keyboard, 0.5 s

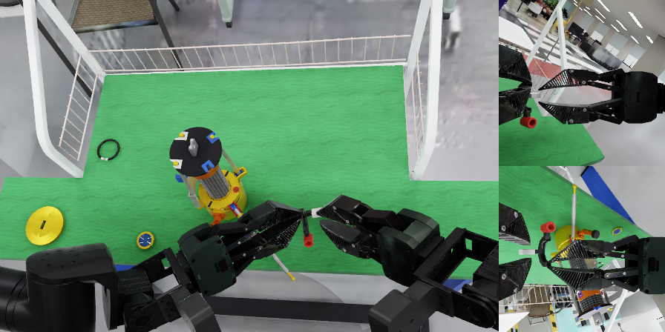R -2 692 211, -72 49 48, -14 -79 59, 19. L -45 678 212, 85 23 48, 14 78 -62, 6. Camera 874, -15 91 39, 99 16 0

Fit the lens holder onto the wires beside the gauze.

R> a7 f4 w5 L> x6
